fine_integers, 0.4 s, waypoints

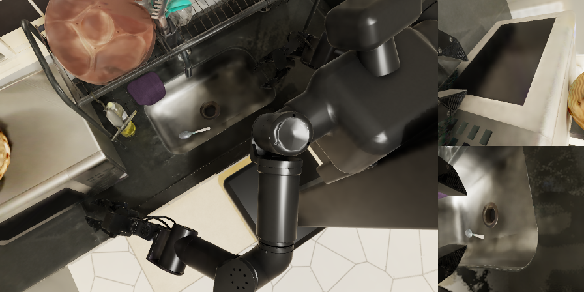R 311 -1 79, 13 63 -76, -98 20 0, 68. L 160 756 206, 69 62 -38, 67 -74 0, 41. Camera -89 431 1216, 21 -13 -97, -52 -85 0
31053,-144,7922,-16012,19688,5899,6779,16033,75588,20576,-21649,-8292,-14561,4070

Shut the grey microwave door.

done
